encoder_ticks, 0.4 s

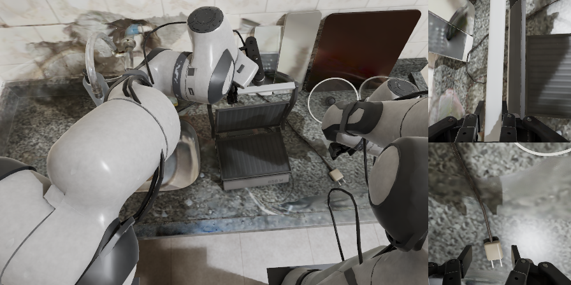R joints 26 4 -50 -149 5 150 -40, 398 -488 102, -1 -1 -100, 19 -98 0, 55. L joints 106 -23 -140 -104 -27 137 64, 555 -136 258, 20 -23 -95, -98 -9 -18, 26. Camera 40 -44 973, 44 -3 -90, -7 -100 0
2348,2091,1480,356,2107,3759,1592,55,3253,1782,458,862,1745,3607,2775,26

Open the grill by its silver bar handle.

2341,2086,1491,350,2100,3763,1480,55,3322,1711,428,969,1691,3524,2818,26
